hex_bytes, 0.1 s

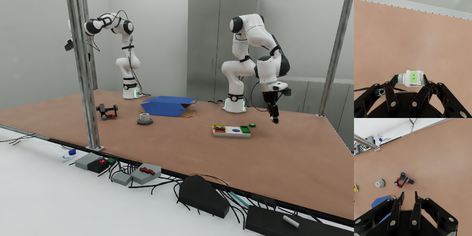R -672 133 1559, 20 96 -20, -81 27 52, 36. L 554 384 1104, 27 96 -7, -20 -1 -98, 80. Camera 487, 0 32 95, 100 0 0

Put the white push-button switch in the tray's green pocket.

7BD7CB8928308088579807A18027E980E7687F18CC
